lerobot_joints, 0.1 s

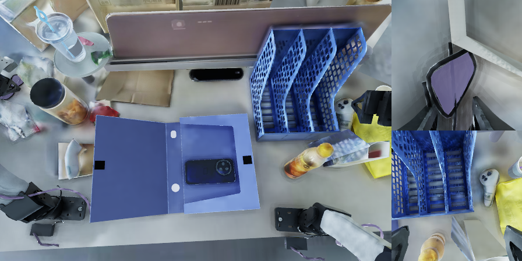R joints -13 74 91 -78 -6 -11, 277 -448 311, 48 -1 -88, -1 -100 1, 90. L joints 37 138 109 -53 13 61, 417 663 14, 24 -10 -97, -42 -91 -1, 30. Camera 65 -41 778, 27 1 -96, 5 -100 1
{"right_j1.pos": -13.4, "right_j2.pos": 74.4, "right_j3.pos": 91.0, "right_j4.pos": -78.4, "right_j5.pos": -5.8, "right_j6.pos": -11.5, "right_grip.pos": 100, "left_j1.pos": 36.6, "left_j2.pos": 138.0, "left_j3.pos": 108.8, "left_j4.pos": -53.1, "left_j5.pos": 13.0, "left_j6.pos": 60.8, "left_grip.pos": 34}

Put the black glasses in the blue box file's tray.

{"right_j1.pos": -13.4, "right_j2.pos": 74.4, "right_j3.pos": 91.0, "right_j4.pos": -78.4, "right_j5.pos": -5.8, "right_j6.pos": -11.5, "right_grip.pos": 100, "left_j1.pos": 37.0, "left_j2.pos": 139.4, "left_j3.pos": 112.2, "left_j4.pos": -55.3, "left_j5.pos": 13.1, "left_j6.pos": 61.2, "left_grip.pos": 26}
